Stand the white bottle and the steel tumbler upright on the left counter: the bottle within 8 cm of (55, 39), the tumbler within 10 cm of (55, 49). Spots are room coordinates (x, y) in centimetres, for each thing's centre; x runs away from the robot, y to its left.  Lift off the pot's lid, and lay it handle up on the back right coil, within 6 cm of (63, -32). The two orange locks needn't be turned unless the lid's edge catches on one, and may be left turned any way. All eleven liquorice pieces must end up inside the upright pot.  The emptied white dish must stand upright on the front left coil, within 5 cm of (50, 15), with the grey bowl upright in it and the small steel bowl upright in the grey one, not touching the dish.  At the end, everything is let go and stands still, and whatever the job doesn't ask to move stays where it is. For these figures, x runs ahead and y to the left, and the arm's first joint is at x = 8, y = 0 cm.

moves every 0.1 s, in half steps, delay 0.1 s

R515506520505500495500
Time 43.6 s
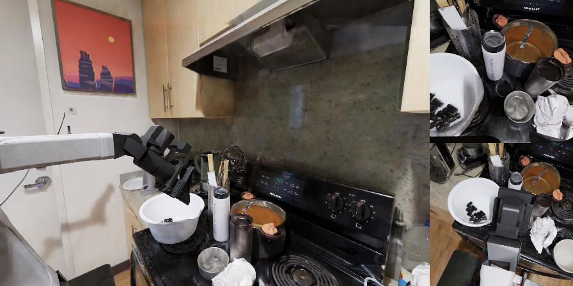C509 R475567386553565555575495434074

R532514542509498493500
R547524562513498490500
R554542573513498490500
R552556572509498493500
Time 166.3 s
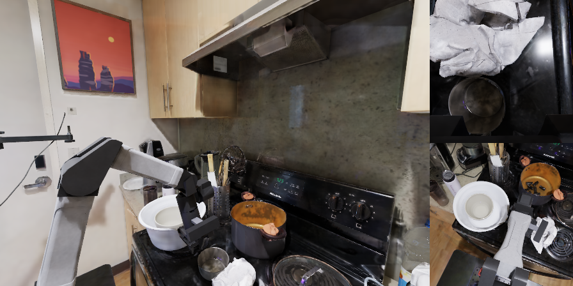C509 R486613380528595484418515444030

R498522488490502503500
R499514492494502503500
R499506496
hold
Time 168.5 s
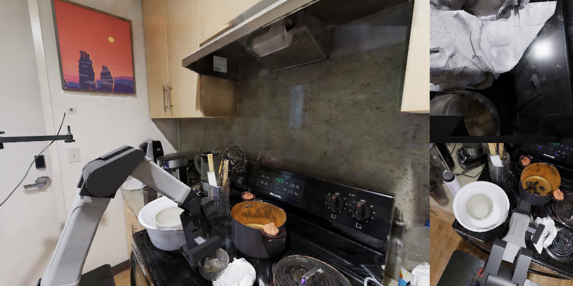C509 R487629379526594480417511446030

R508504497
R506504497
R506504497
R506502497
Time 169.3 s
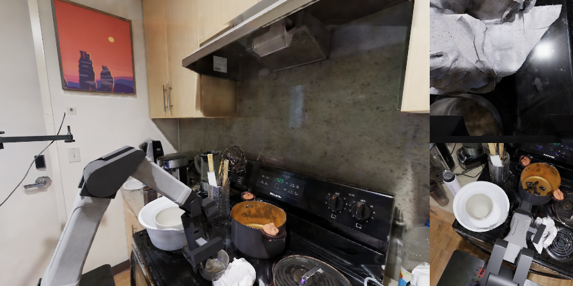C509 R488630378527594480418512445030

hold
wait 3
R498500502500500500470
R498500502500500500470
R498500502500500500484
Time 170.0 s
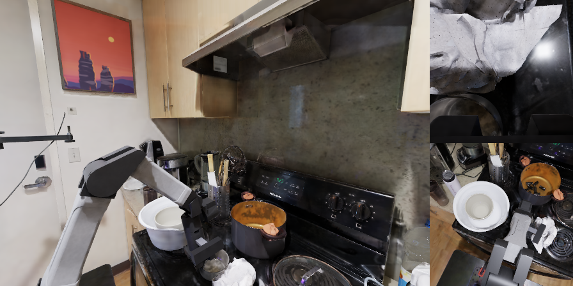C509 R488630378527594480418512445009

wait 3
R493478505
R487454510
R484416516
R483378524500498500498
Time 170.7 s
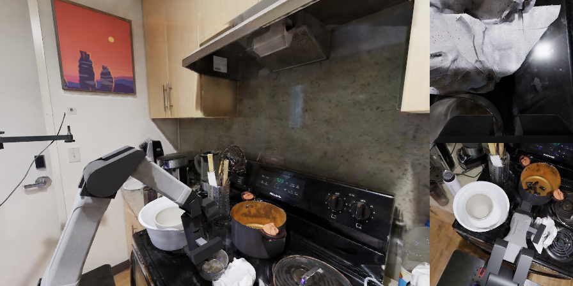C509 R487629378525594479417510444002

R519372536501490496498
R549380534503484492498
R560406522501480494498
R550404499494470499498
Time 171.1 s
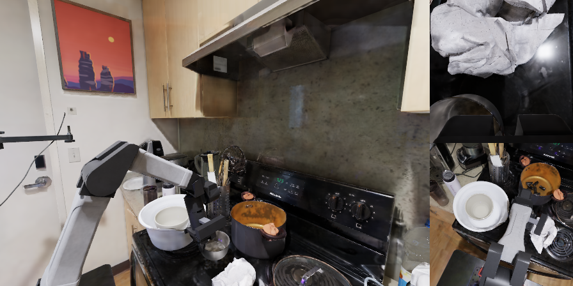C509 R491614385529594483421513440002

R541400478489462506498
R513382476487452506498
R490368485487444506498
R452386500487440508498
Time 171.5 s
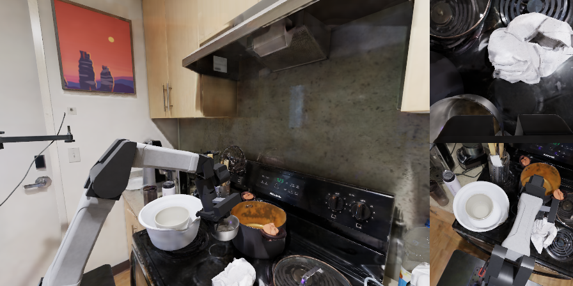C509 R501599386534593487432514428002

R431404509487438510498
R406436521485438512498
R397448530489438512498
R420456523495454507498
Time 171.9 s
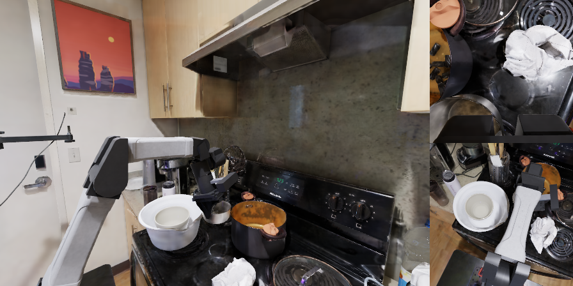C509 R494588390535593491455508411002

R429456526498458502498
R429454530500460500498
R435454527502464498498
R426454536504462499498
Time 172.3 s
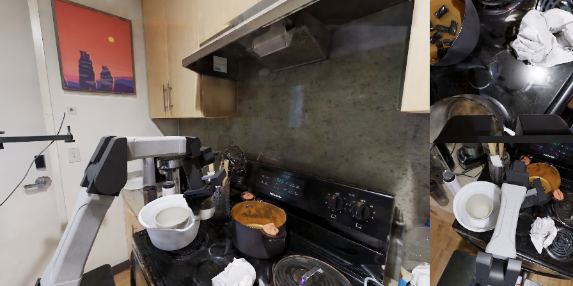C509 R484589396532595494475502403002

R425456540504462499498
R427458540504462499498
R426460548506464499498
R429462554506464499498
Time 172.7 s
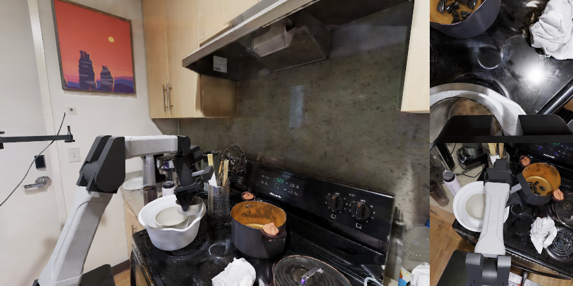C509 R473588404531595499494500400002

R431468558504466499498
R439488555502468502498
R448508547497472505498
R456516536495478505498
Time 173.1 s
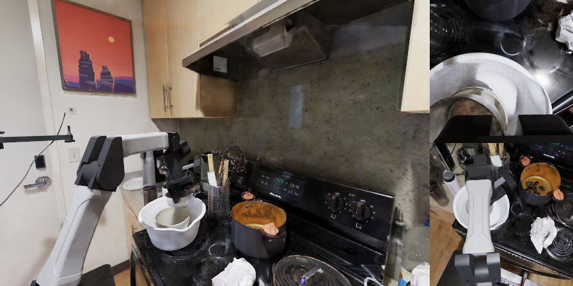C509 R463586414532595506511503401002

R466510533498482502498
R476494519502488502498
R486492514504492499498
R495498511506496499498
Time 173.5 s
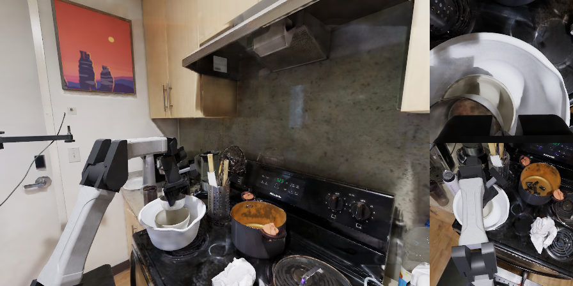C509 R458591418529596505519499402002

R497504508506496499498
R497510508506496499498
R497508508506496499498
R497502510508496497498
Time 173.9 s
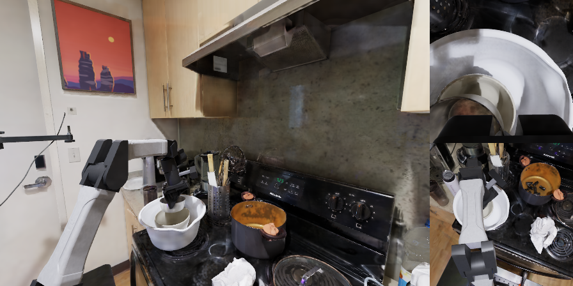C509 R458594418528596504520498402002

R500500512510496497498
R498496512508496497498
R498486512510496497498
R498480512510496497498
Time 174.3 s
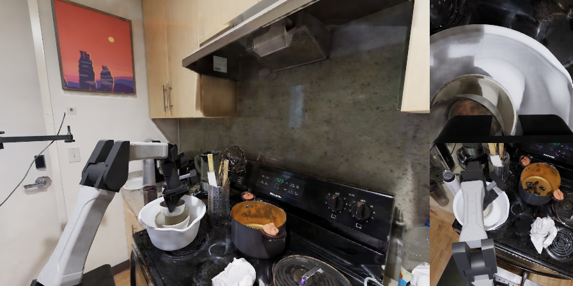C509 R458598418528596503520497402002

R498480512510496497498
R497480508508496497498
R497480508508496497498
R497480506508498499498
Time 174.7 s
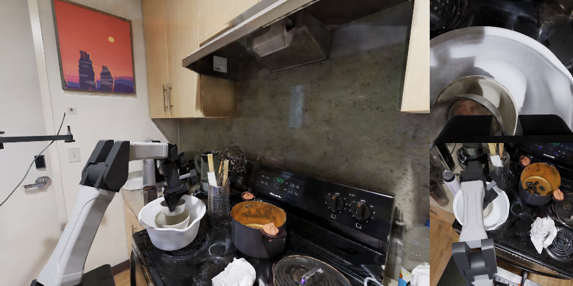C509 R458598419528596504520499402002

R497482505506498499498
R498482502
R498482500
R498484500
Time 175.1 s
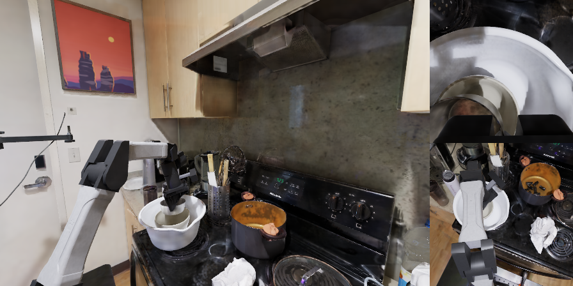C509 R458597419529596506521499402002

R498490500
R500496500
hold
hold
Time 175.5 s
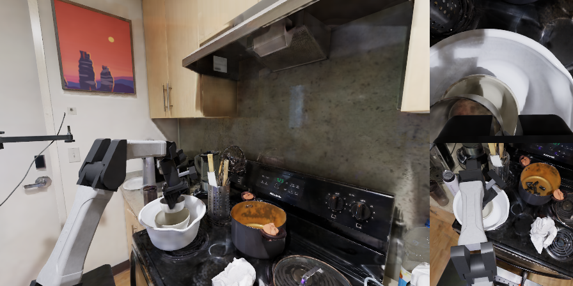C509 R458595419529595508521501402002

hold
R500528500
R500554500
R500578500
R502584502
R506578511506500497498
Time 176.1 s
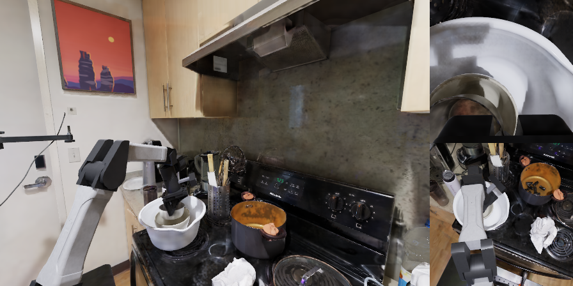C509 R457603417528596504521498402002

R508576517508500497498
R509566519510500497498
R509558519508500497498
R508550517506500497498
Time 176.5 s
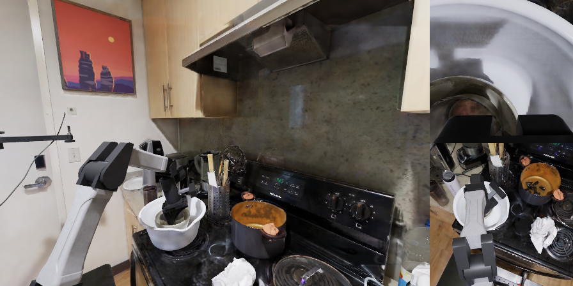C509 R457613417528596506521499402002

R506548513
R505542507500502500514
R502538502496502501510
R500534498496502501508
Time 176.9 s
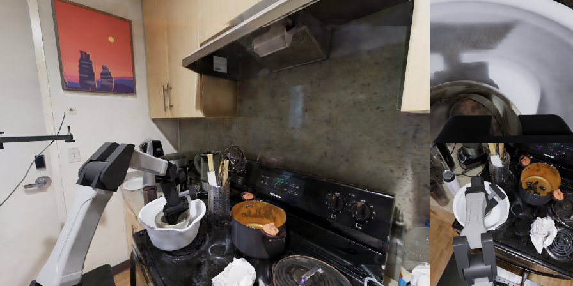C509 R457616419530595510521503402010

R499534496494502501495
R500532498
R500530500
R500530500
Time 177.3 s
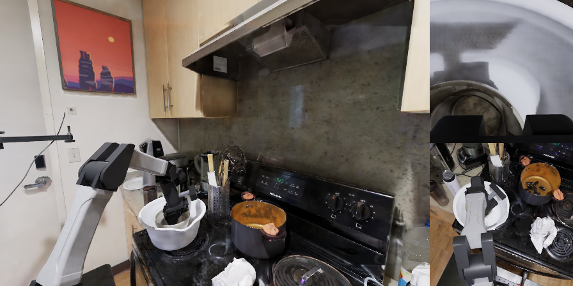C509 R457616419530595509522503402011

R498506500
R496476499
R492440497
R490412497
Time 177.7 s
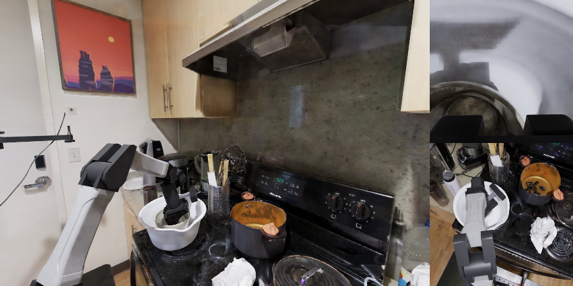C509 R457618419529595508522502402011

R489376493
R488354485
R484344460496502503518
R478344430492502503518
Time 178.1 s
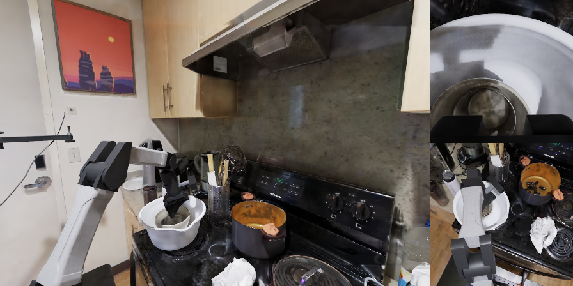C509 R457604423530595511522504403016

R475384423490502503509
R477400416490502503500
R479412416492502503500
R484430429492502503500
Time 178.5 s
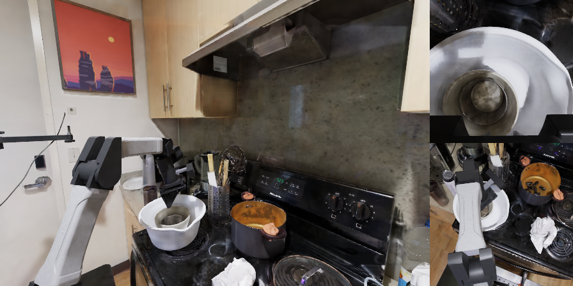C509 R455591418530595510522504403030

R487442445
R490456457
R493462465
R496462468
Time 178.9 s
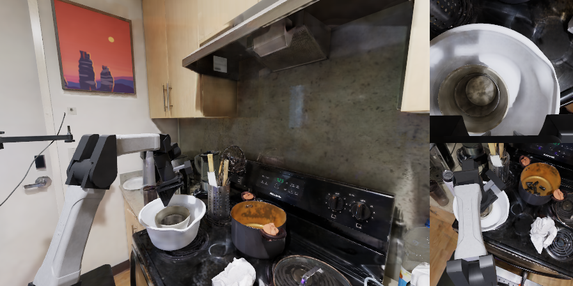C509 R454587414529595508522502402030

R496462468
R496462472
R499466480
R500480488
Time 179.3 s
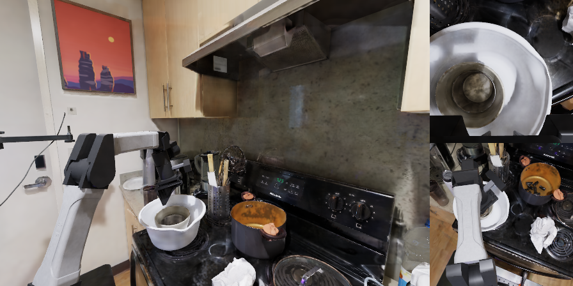C509 R453584412529595508522501402030

R501498494
R499510496
R500510500
R500510500
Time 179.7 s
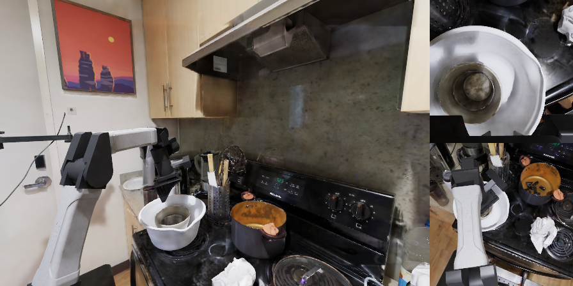C509 R453581410529595508521502402030

R500510502
R502510502
R502510502
R502510502
R500510502
R500510502
R500510502
R500510502
R500508502
R500508502
R500506502
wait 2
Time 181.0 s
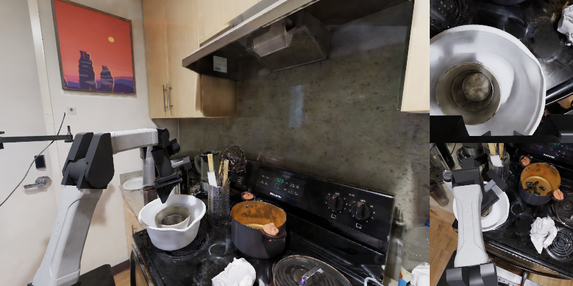C509 R453582410529595507521501402030

hold
hold
hold
hold
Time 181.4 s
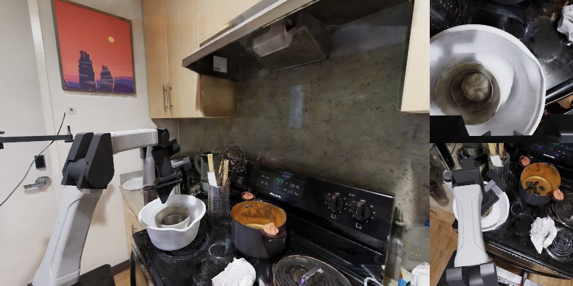C509 R453582410529595507521501402030

hold
hold
hold
hold
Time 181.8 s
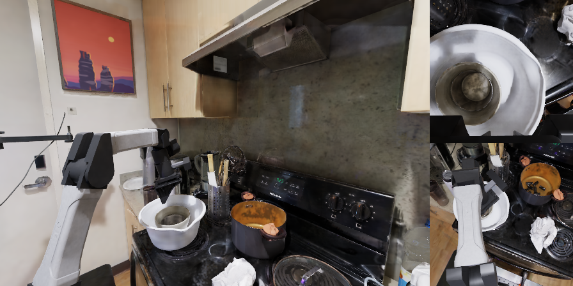C509 R453583410529595507521501402030

hold
hold
hold
hold
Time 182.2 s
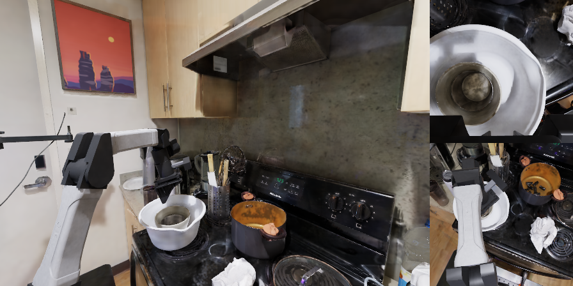C509 R453583410529595507521501402030

done
